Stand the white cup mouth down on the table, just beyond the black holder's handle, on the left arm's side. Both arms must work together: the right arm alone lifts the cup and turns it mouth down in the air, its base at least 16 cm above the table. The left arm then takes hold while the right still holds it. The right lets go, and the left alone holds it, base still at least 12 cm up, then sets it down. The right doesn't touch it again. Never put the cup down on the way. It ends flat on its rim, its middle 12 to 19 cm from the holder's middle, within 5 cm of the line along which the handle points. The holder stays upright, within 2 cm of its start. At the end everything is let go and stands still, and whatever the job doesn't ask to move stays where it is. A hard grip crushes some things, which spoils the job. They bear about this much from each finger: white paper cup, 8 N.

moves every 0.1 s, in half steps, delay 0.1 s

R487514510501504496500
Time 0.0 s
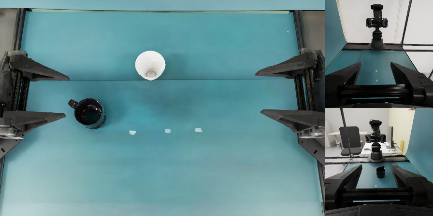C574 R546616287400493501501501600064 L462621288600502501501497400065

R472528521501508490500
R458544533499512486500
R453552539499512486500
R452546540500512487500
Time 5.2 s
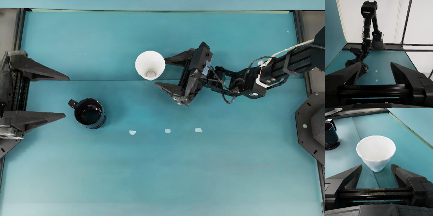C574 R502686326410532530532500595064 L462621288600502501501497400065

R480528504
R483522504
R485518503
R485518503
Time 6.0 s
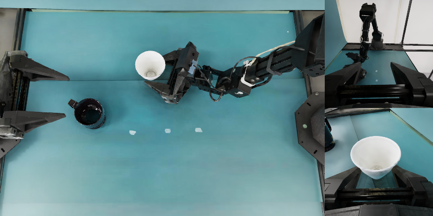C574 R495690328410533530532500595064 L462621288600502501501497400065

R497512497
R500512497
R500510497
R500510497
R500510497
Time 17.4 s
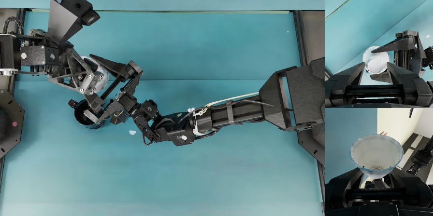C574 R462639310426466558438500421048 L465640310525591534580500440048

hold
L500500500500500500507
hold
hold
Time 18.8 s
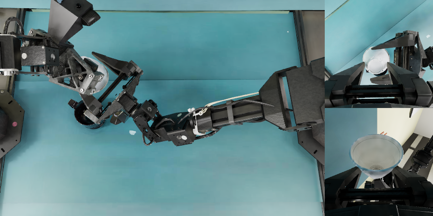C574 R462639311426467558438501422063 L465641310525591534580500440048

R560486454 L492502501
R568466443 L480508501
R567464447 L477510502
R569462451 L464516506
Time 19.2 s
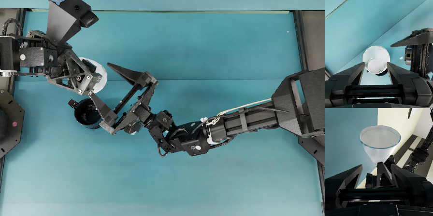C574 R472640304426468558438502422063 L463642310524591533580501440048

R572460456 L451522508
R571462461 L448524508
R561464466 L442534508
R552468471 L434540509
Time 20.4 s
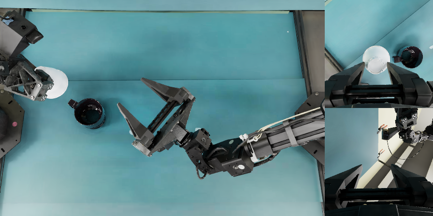C574 R489632293426467558438500421063 L433662314525591534580500440048

R503496497 L461564503
L469560502
L475548502
L483534501
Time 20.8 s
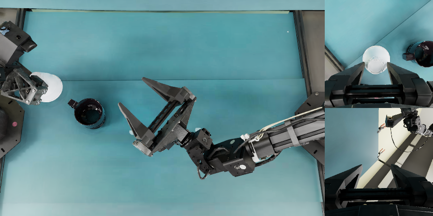C574 R490631293426466558438500422063 L427672315526591534580500440048

L489530501
L492530501
L493530499
L493528499
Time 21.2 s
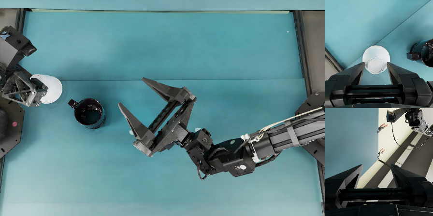C574 R490631293426466558438500422063 L425676315526590534580499440048

L493526499
L493524499
L493524499
L493520499
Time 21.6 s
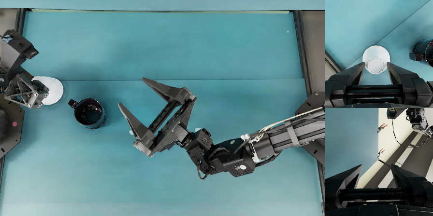C574 R490631293426466558438500422063 L425679315526590534579500439048

L493514499
L494510500
L496508499
L496508499
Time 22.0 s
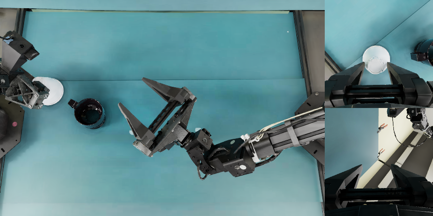C574 R490631293426466558438500422063 L425681315526590534579500439048

L494508498
L496506499
L498504499
hold
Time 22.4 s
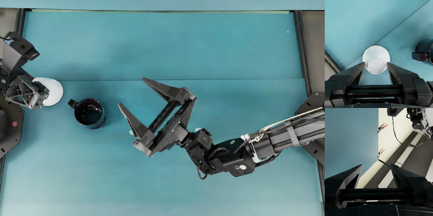C574 R490631293426466558438500422063 L424681315525591534580500440048

hold
hold
hold
L500500500502500501516
L500500500502500501516
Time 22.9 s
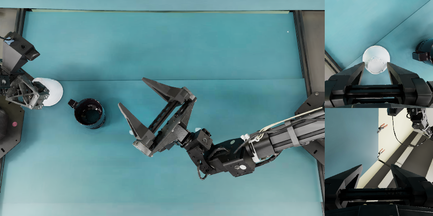C574 R490631293426466558438500422063 L424682315525591534580500440051

L500500500500502503510
hold
hold
hold
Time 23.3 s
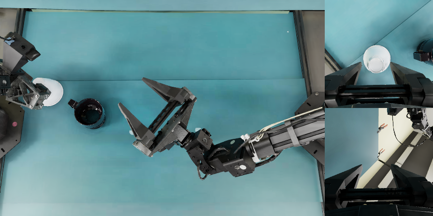C574 R490631293426466558438500422063 L424682315524591534580501440063

hold
L500484494
L495468490
L487434475
L479406466
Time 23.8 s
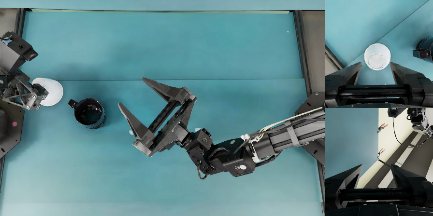C574 R490631293426466558438500422063 L422679314523591534580502440063

L478406465
L479418469
L487450484
L495476493
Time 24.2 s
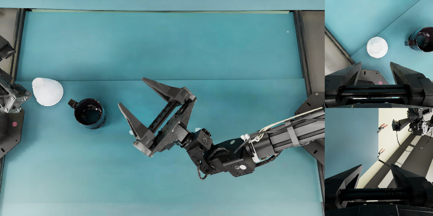C574 R490631293426466558438500422063 L419665308524591533579502439063

L502490501
L503494503
L503494503
L503494503
hold
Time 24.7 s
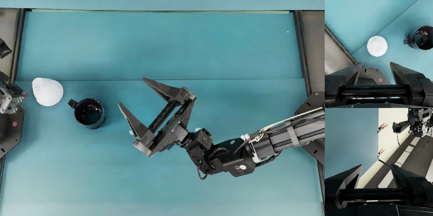C574 R490631293426466558438500422063 L419663308524591533579502439063

hold
hold
hold
hold
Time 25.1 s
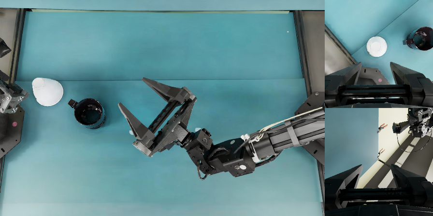C574 R490631293426466558438500422063 L419663308524591534579501439063

hold
hold
hold
hold
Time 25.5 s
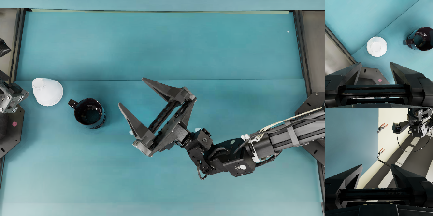C574 R490631293426466558438500422063 L419663308524591534580501439063

hold
hold
hold
hold
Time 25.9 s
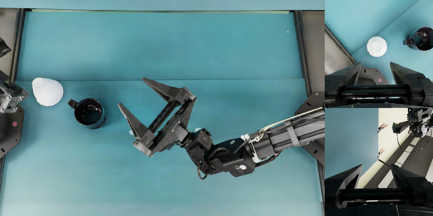C574 R490631293426466558438500422063 L419663308524591534580501439063

hold
hold
hold
hold
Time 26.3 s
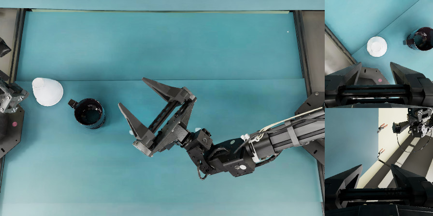C574 R490631293426466558438500422063 L419663308524591534580501439063

done
